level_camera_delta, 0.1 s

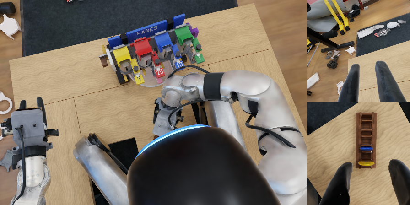R 32 714 103, -12 93 -36, -95 -1 30, 44. L -276 517 114, -28 26 92, 90 39 16, 20. Camera 942, 0 97 22, 100 0 0

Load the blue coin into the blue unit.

R501501496499499500501 L500500500500500500501
